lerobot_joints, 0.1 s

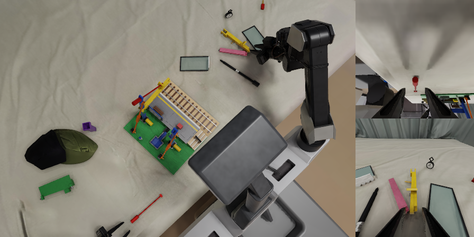R joints -34 128 -33 -66 34 -19, 374 -496 56, 72 6 -69, 8 -100 1, 26. L joints 43 135 -55 39 -43 -26, 185 397 42, -2 -75 -66, 100 -2 0, 33. Camera 207 104 1060, 15 -14 -98, -67 -74 0
{"right_j1.pos": -34.1, "right_j2.pos": 128.0, "right_j3.pos": -32.5, "right_j4.pos": -66.0, "right_j5.pos": 33.6, "right_j6.pos": -18.9, "right_grip.pos": 28, "left_j1.pos": 43.4, "left_j2.pos": 134.9, "left_j3.pos": -54.8, "left_j4.pos": 38.9, "left_j5.pos": -43.0, "left_j6.pos": -25.7, "left_grip.pos": 35}

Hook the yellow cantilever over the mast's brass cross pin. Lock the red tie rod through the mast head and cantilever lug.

{"right_j1.pos": -33.2, "right_j2.pos": 128.1, "right_j3.pos": -35.4, "right_j4.pos": -62.0, "right_j5.pos": 32.7, "right_j6.pos": -19.5, "right_grip.pos": 28, "left_j1.pos": 42.1, "left_j2.pos": 134.8, "left_j3.pos": -53.1, "left_j4.pos": 35.8, "left_j5.pos": -43.4, "left_j6.pos": -27.4, "left_grip.pos": 35}
